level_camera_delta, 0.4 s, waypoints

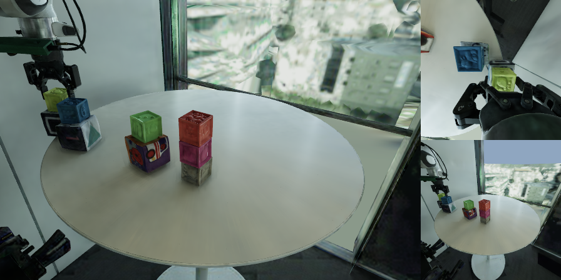R -431 274 700, 0 100 -1, -99 0 12, 76. Camera 386, 2 49 87, 100 -4 0

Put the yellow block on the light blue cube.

R501429488500500500511
